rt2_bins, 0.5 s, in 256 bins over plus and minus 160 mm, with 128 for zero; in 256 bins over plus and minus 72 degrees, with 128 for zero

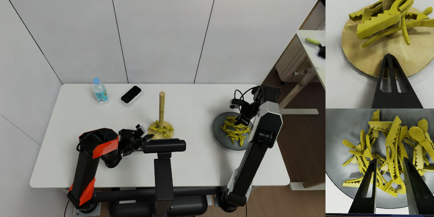R 333 -393 81, 3 31 -95, 88 -46 -12, 27. L 285 37 15, 54 -76 -37, -82 -58 -2, 0. Camera -151 5 953, 54 -2 -84, -1 -100 2

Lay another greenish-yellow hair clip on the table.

0 129 129 122 127 131 129 194 128 128 128 129 128 128 255
